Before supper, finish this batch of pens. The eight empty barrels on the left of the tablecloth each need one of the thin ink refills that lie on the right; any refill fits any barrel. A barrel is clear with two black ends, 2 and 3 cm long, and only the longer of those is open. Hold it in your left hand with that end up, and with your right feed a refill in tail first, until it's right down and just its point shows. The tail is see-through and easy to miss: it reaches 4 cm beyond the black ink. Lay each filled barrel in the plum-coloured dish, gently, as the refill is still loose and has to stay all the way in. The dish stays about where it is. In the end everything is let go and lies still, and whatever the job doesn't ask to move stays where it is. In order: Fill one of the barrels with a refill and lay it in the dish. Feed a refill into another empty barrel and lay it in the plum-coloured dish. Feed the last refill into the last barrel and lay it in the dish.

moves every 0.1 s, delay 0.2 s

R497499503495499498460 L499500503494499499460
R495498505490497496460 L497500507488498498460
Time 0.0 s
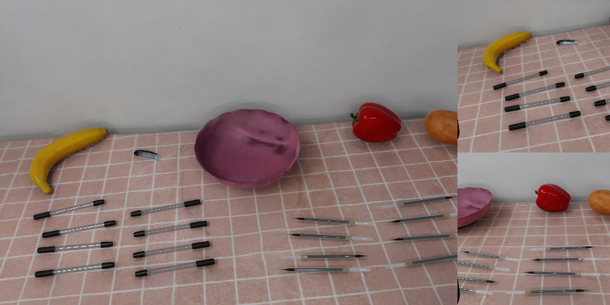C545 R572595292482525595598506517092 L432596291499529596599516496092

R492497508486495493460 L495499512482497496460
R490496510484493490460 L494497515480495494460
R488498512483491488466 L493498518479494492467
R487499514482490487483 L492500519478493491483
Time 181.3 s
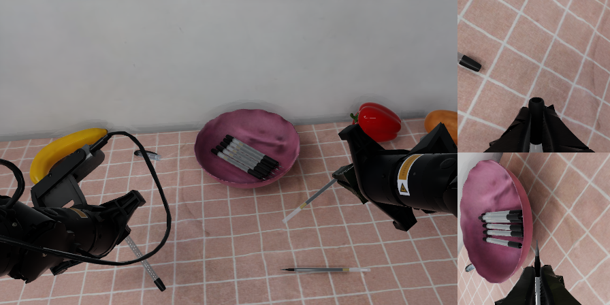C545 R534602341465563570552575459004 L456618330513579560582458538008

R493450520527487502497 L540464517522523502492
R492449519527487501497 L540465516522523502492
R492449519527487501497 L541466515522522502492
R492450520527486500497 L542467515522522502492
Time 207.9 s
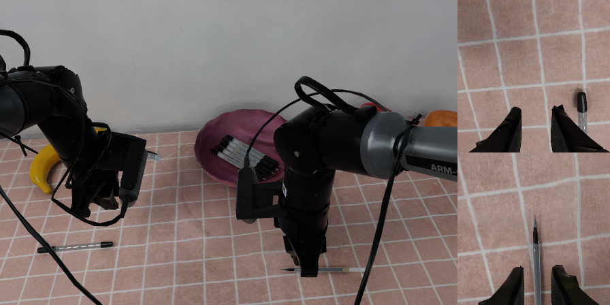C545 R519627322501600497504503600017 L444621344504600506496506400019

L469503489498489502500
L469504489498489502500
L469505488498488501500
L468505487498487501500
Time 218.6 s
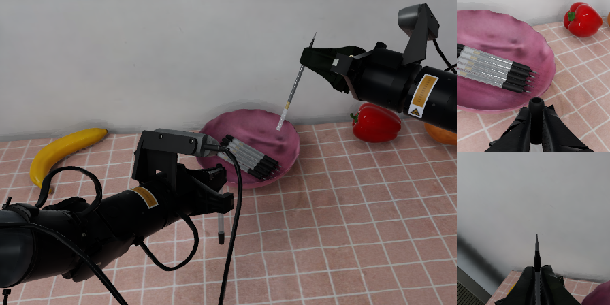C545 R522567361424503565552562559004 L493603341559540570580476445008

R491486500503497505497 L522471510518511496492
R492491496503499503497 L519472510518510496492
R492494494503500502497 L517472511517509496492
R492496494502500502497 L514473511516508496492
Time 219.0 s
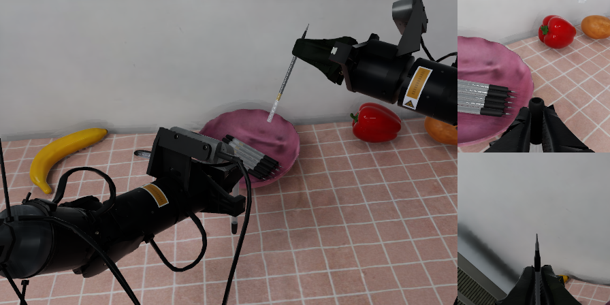C545 R521566362422500563548564560004 L499601342567532567574482435008

R493493495503500502497 L510474510512506495492
R493493495503500502497 L508475510511504495492
R493494495503500502497 L507476510510503495492
R492495495 L508476511511503496492
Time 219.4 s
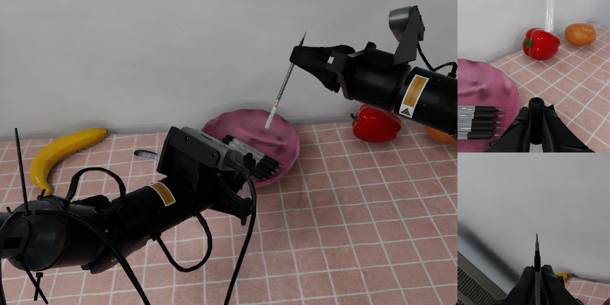C545 R520568361422499563548564560004 L502600342572527564569487428008

R492495495 L508476511510503495492
R494493496 L506477510509503495492
R495491497 L504477508507502495492
R496489498 L503478508507501496492
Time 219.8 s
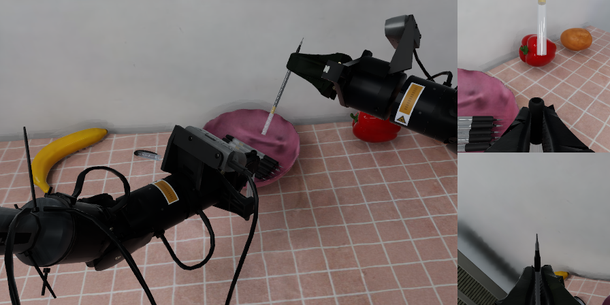C545 R519570360422499563548563561004 L504600343574524563567490426008

R496489499 L502478508507501496492
R496489499 L502477508507500496492
R496489499 L501482507505500496492
R496489499 L501488504503500498492
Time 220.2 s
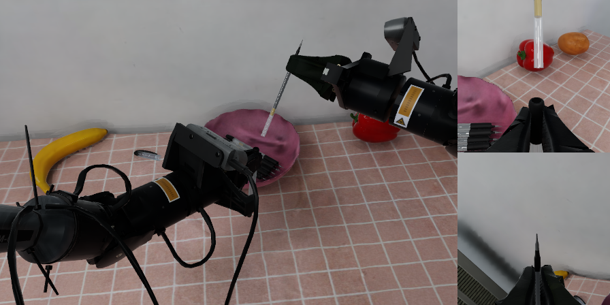C545 R519570360422499563548564560004 L505597344575521563566491425008

R498491499 L499493502
R499492500 L500496500
R500492500 L500497500
R500494500 L500497500
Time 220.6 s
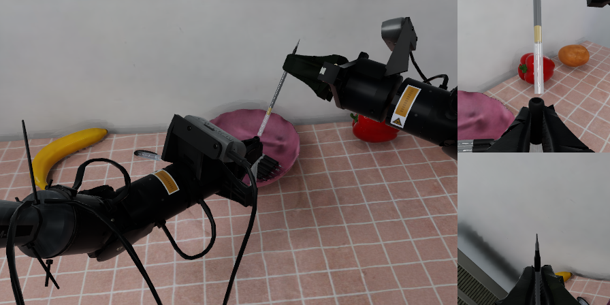C545 R518569359422498563547564561004 L505595345575518564566492425008

R500496500 L500497500
L500498500
hold
hold
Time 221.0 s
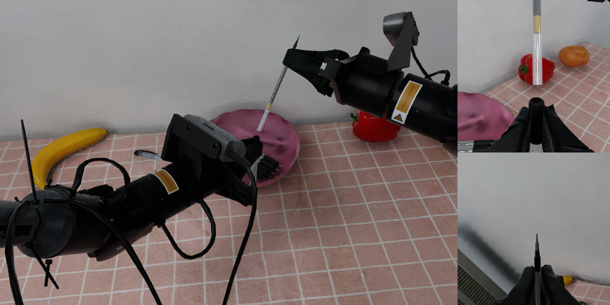C545 R518568359422497563547563562004 L505594345575518564566492425008

hold
R498504498
R496506496
R496507495
R497510496
R499512496
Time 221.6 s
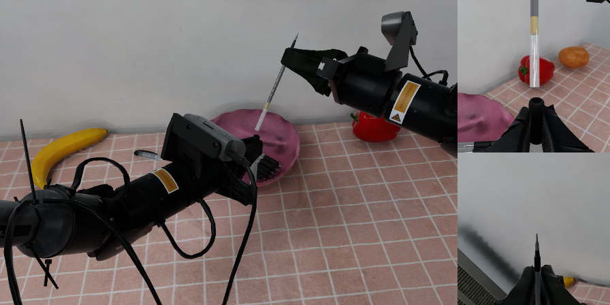C545 R517568359422496563547563562004 L505594345575518564566492425008

R500511497
R501511499
R502510501
R503510502
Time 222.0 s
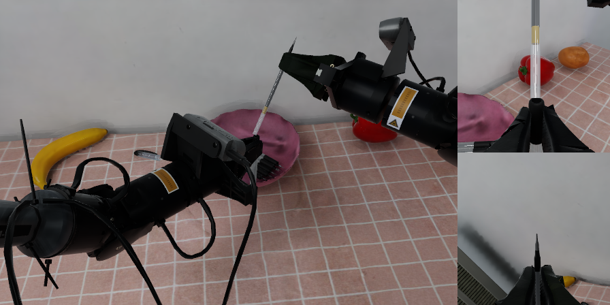C545 R516568358422495563547562563004 L505594346575518564566492425008

R504511503
R503511502
R503510502
R503509502
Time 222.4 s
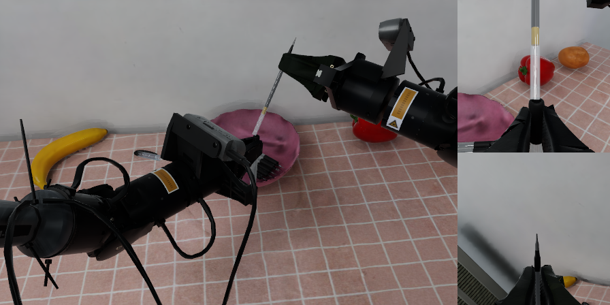C545 R516569358422495562546562563004 L505594346575518564566492425008

R502509502
R502509502
R502508501
R501506500
R500505500
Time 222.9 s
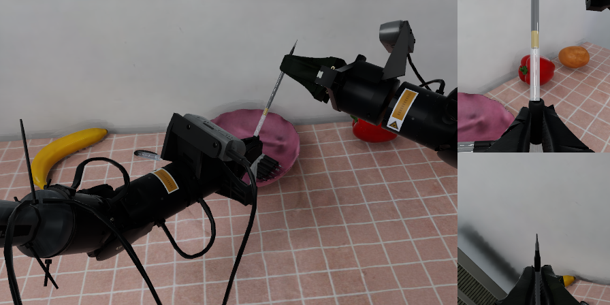C545 R517570359422496562546563562004 L505595346575518564566492425008

R500504500
R500503500
R500503500
R500503500
R501503500
R501502500
R500502500
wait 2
R496498496504499495507 L500499500500500499507
R491495492508498490500
R487493488513498486500
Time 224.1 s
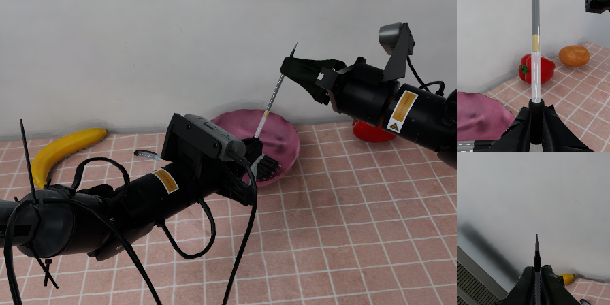C545 R517570358422496562546563562004 L505595345575518564566492425008

R485492487516498483500
R484494486517499482500
R483496486517499481500
R483503486515499482500
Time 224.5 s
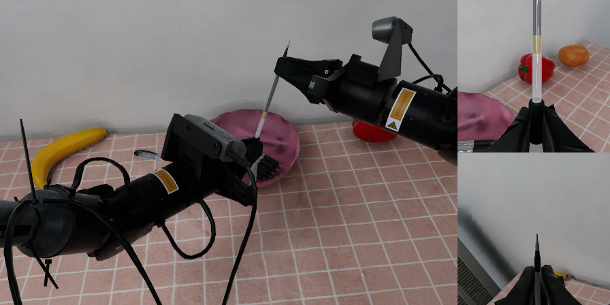C545 R513568355420498560553545572004 L505595345575518564566492425009

R484508486514499483500
R488519488510500488500
R492526490506500492500
R495517495503501497500
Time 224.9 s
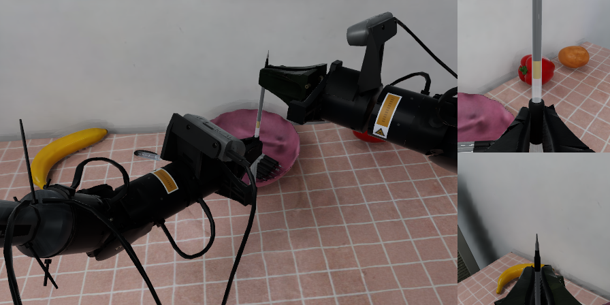C545 R508571350418505557557522579004 L505594345575517564565492425009

R496514497 L499503500
R497512497 L499503500
R497512497501501503500 L500503500
R498507498501501503500 L500503500
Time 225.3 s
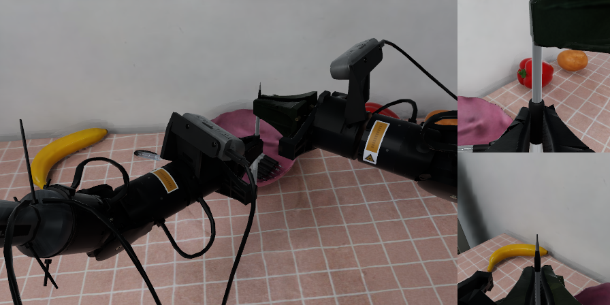C545 R507579348419508558558518580004 L505594345575516564565492425009

R498504498501500503500 L499503500
R498503498501500503500 L499502500
R498503498 L500502500
R498503499
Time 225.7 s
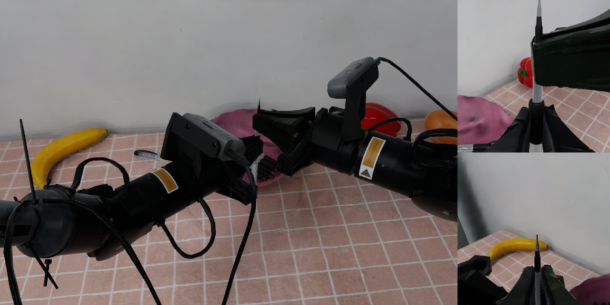C545 R506583347418507557558517580004 L505594345575517564565492425009

R498502499
R498504498
R498507498
R498507498
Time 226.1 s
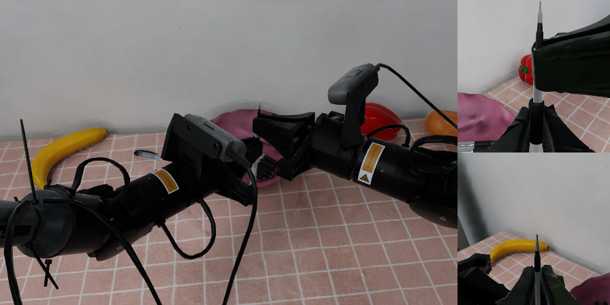C545 R506584347419505558558518580004 L505595345575518564566493425009

R498506498
R498505499
R498503499
hold
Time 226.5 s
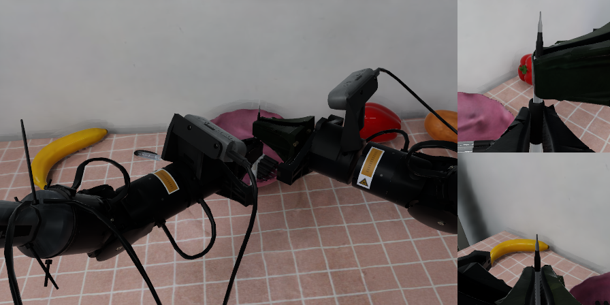C545 R506586347418505558558518580004 L505595345575518564566492425009

R499498500
R499496501
R500497501
R500497500
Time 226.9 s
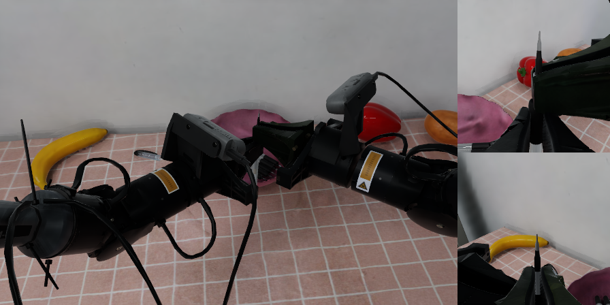C545 R506587346419506558558518580004 L505594345575517564565491425008

R500497500
R500497500
R500497500
R500497500
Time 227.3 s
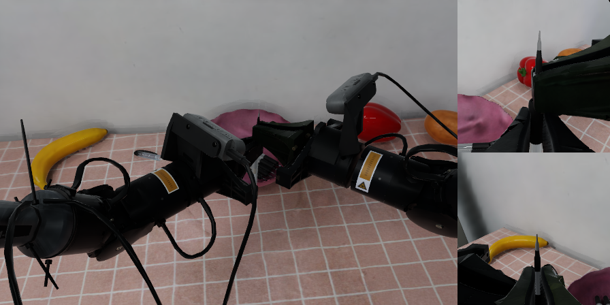C545 R506587346419506558558519579004 L505594345575517564565492425008

R500497500
R500498500
R500498500
R500498500
R500498500
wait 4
R500499500500500500514
R499499500500500500514
R499499500500500500508
hold
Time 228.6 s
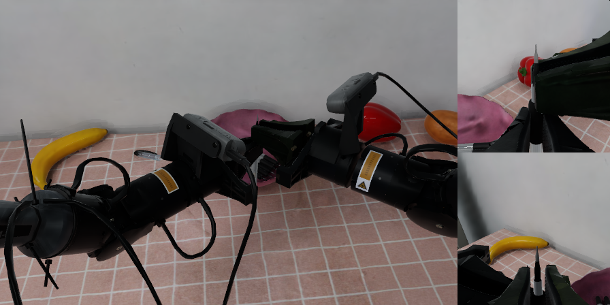C545 R506586346419505558558519579017 L505594345575517564566492425009

hold
hold
R505500497
R510500493
R519501489498503498500
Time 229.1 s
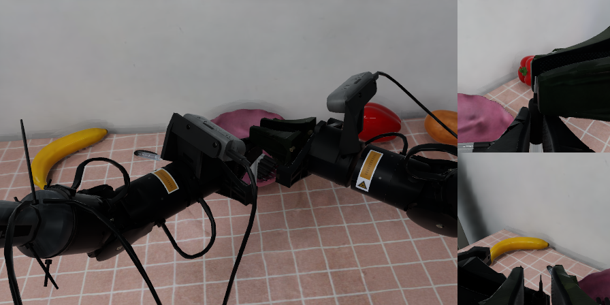C545 R506586346419505558558519579017 L505594345575517564566492425009

R527502487497506497500
R535502488496510495500 L499502500503499506500
R542503492495514494500 L499504501505499512500
R535505496496512495500 L499503501505499512500
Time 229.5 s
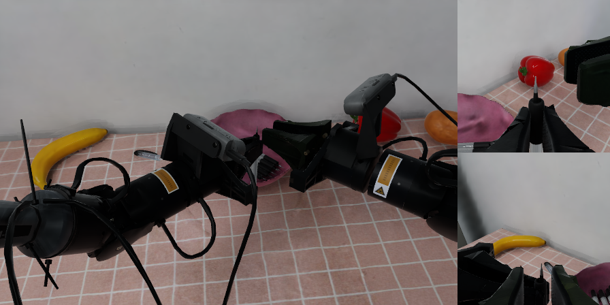C545 R513584342422508562562519576017 L505595346575518564566492425009

R536505498496513495500 L501500501506499514500
R540505499496514495500 L502496502508499516500
R536505499497512495500 L502495502507499513500
R538505500497512495500 L502496503507499515500
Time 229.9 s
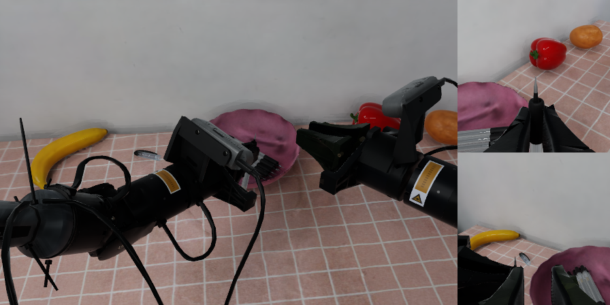C545 R524584340432513572573519566017 L503598346570527566567508426009

R542505500497514495500 L503498504507500516500
R536505500497512496500 L503497503506500514500
R538505501497513496500 L503498503506501516500
R541505502496514496500 L503499505506501517500
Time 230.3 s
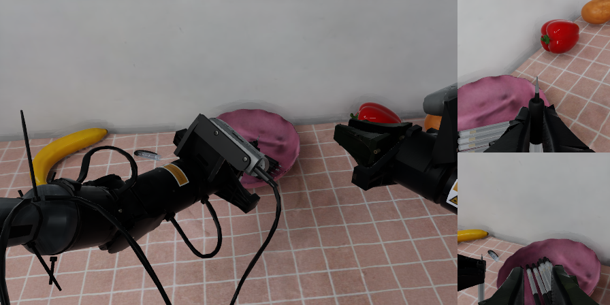C545 R538583340444517581583518553017 L503600348563536569564526427009

R535505501497512497500 L503497504505501514500
R537505502496513497500 L503499505504502515500
R541505502496514497500 L503501506504502517500
R535505501497512497500 L504501505503502515500
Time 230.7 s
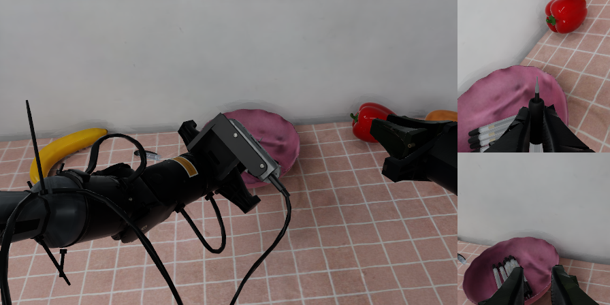C545 R547582341455520587589517542017 L503601350558543570558539428009

R528506501497509497500 L504505505502503517500
R523506500497507498500 L505509507501504520500
R516506500498505498500 L505513509500505523500
R509506499498503499500 L504514510500506524500
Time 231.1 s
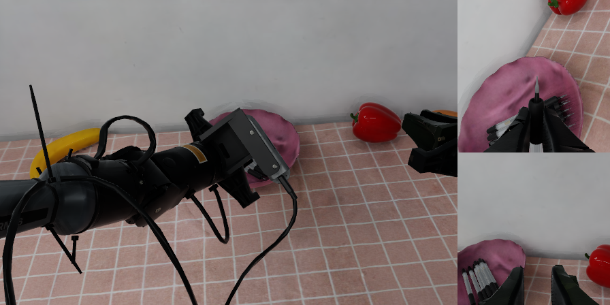C545 R557582342466522591594516531017 L503601352550551570546552428009

R505506499 L504516510499508524500
R504506499 L504516511498509525500
R503506498 L505517510496511524500
R503506498 L506517509494511523500
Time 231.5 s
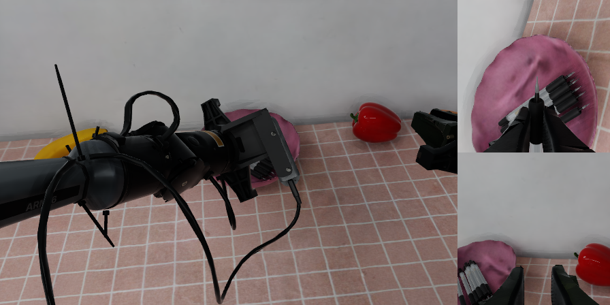C545 R558582342467522592594517529017 L503605357539564567525562426009

R503505499 L506518509493513522500
R502503500 L505518509493514521500
L505519508492515519500
L504519509491516518500
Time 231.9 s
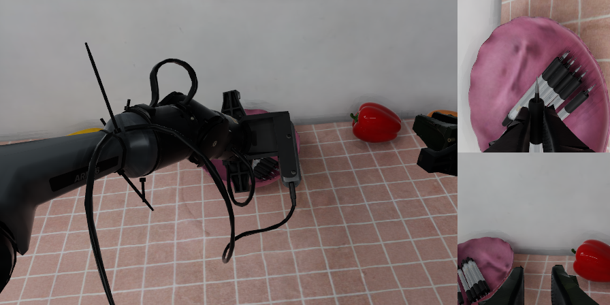C545 R559583342468523592594516528017 L504610362530576557499560420009

L503519508491517517500
L501518508490518516500
L501518506490520514500
L501518505490521512500
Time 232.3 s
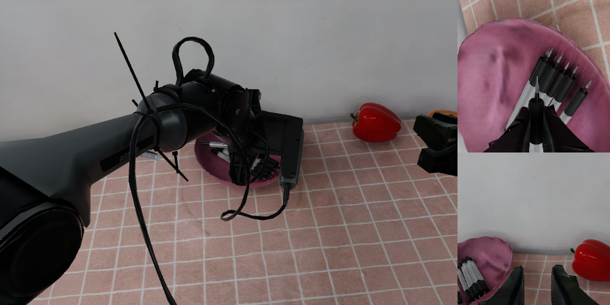C545 R559583342468524592595516528017 L506616366524586545473550418009

L501518503491522510500
L501516502491522508500
L500511499493516505500
L500509497495512503500
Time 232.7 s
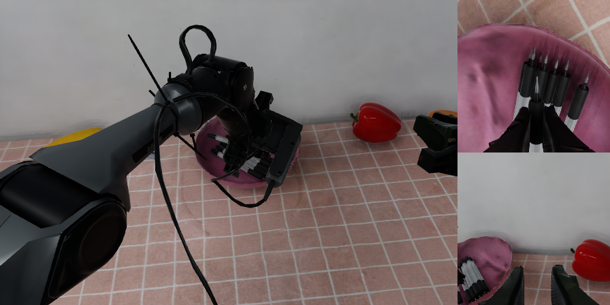C545 R559583342468524592595516528017 L506622369522592531449538423009

L501509497496509502500
L502509498497508502500
L501510498496508502500
L500508498497506501500
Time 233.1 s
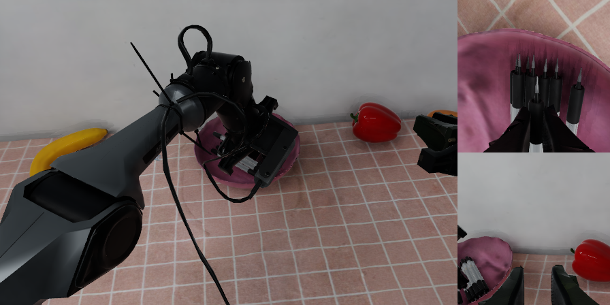C545 R559583342468524592595516528017 L507625369522594525439533428009

L500506498498504501500
L500505497
L501503498
L501502498
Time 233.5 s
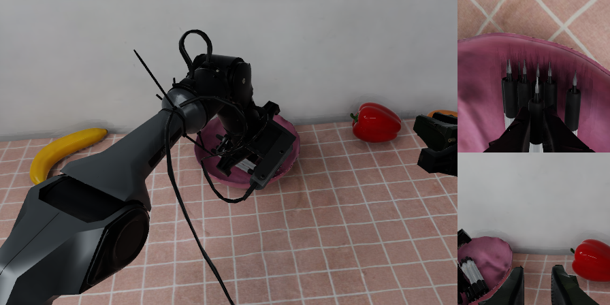C545 R559583342468524592595516528017 L506627369522595522436531430009

L501502498
L501502498
L501502498
L501502498
L501501498
L501501498
L501501498
hold
L500501499499500500514
L499501499499500500511
L499500499499500500506
hold
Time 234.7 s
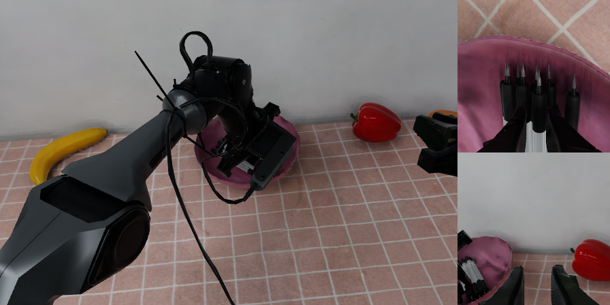C545 R559583342468524592595516528017 L507628369523595521436531430019

hold
hold
L499492500
L498485499
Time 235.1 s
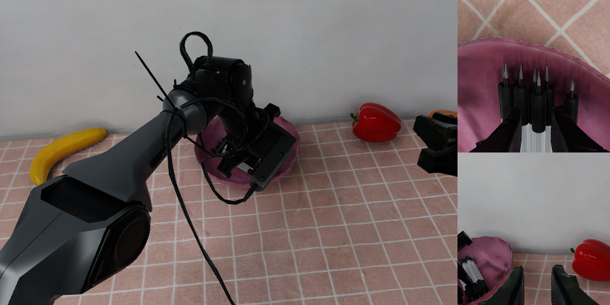C545 R559583342468524592595516528017 L507627369523595521435531430019

L490476494499494499500
L481469490499489499500
L472469485498485499500
L467472484497483499500
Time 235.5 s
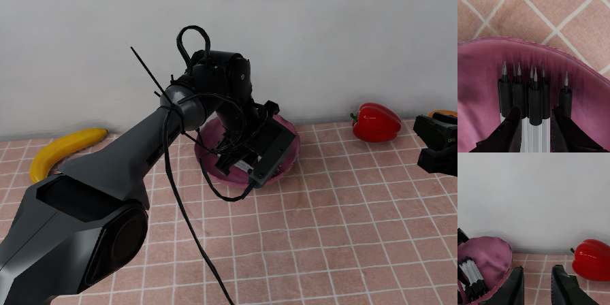C545 R559583342468524592595516528017 L504623366522596519437528427019

L465477484497483500500
L463482483497483500500
L462484482498483501500
L461484481498483501500
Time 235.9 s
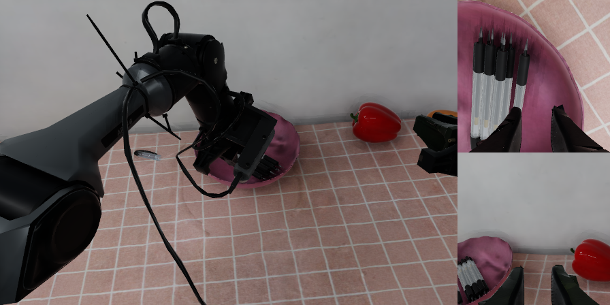C545 R559583342468524592595516528017 L494615359519597517451524416019

L471488488499488501500
L471488487499488500500
L468489485499486500500
L462488481499484500500
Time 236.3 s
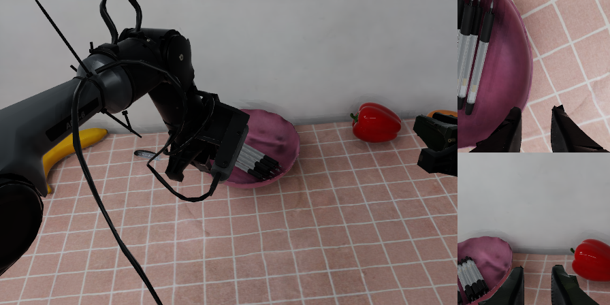C545 R559583342468524592595516528017 L482611353515598516466520408019

L471490487500488500500
L471490487500487501500
L468491484500485501500
L464491481500483500500
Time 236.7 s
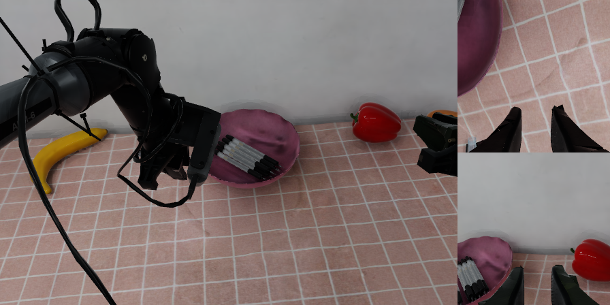C545 R559583342468524592595516528017 L474608348513598516477518404019

L462490482501483500500
L466491484501485500500
L471493486501487500500
L476494488501489501500
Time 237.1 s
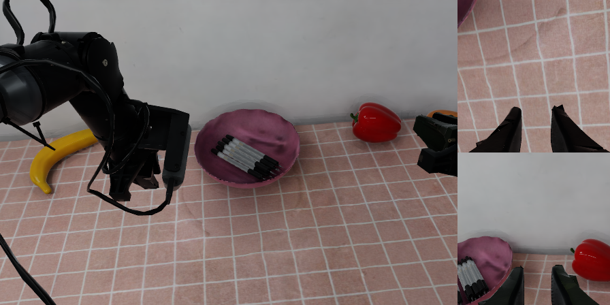C545 R559583342468524592595516528017 L462605341510598516494517402019

L480495491501491501500
L483496493502493501500
L486497494502494501500
L487497495502494500500
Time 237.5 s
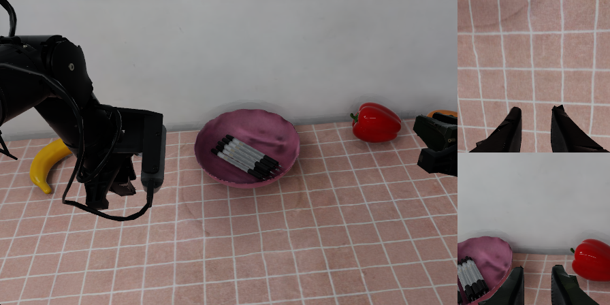C545 R559583342468524592595516528017 L456604338509598517504516401019

L488497496501495500500
L489498496501495501500
L490498495501495501500
L491498494501496500500
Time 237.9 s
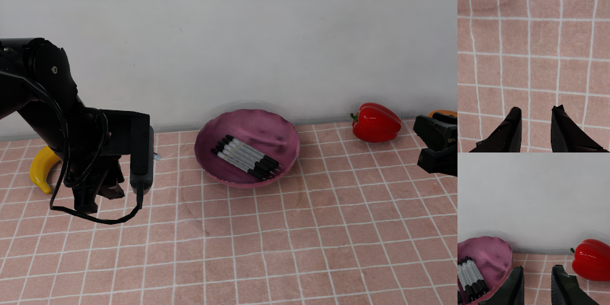C545 R559583342468524592595516528017 L453603336508598517508517402019

L492498496501497500500
L495498498
L497499499
L498499499
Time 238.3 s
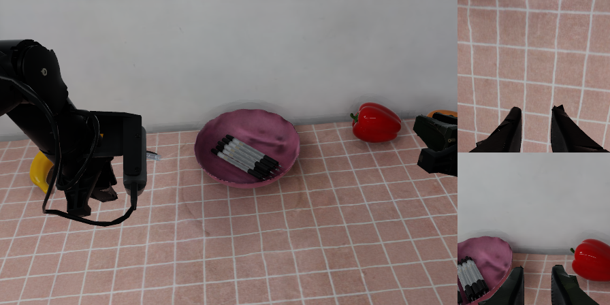C545 R559583342468524592595516528017 L451603335507598517511517402019

L498499499
L498499499
L498499500
hold
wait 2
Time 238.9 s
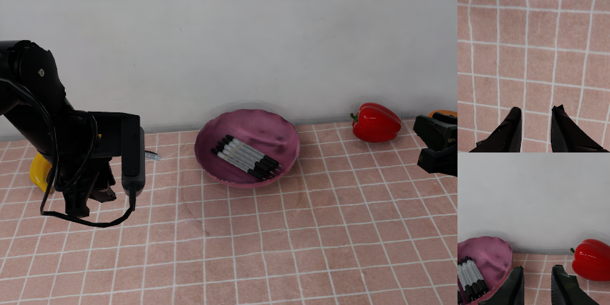C545 R559583342468524592595516528017 L451602335507598518512517402019

hold
hold
hold
hold
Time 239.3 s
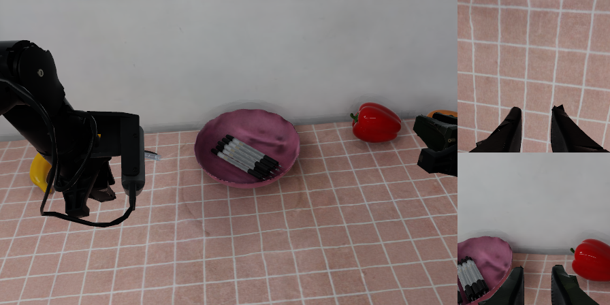C545 R559583342468524592595516528017 L451602335507598518512517402019

hold
hold
hold
hold
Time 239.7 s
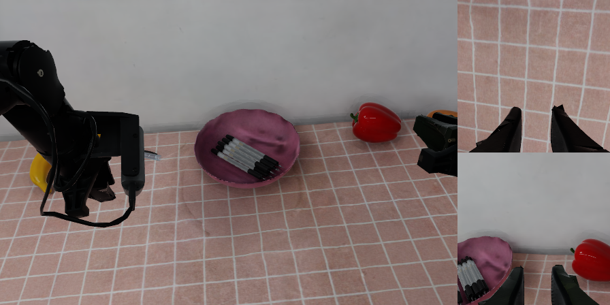C545 R559583342468524592595516528017 L451602335507598518512517402019

hold
hold
hold
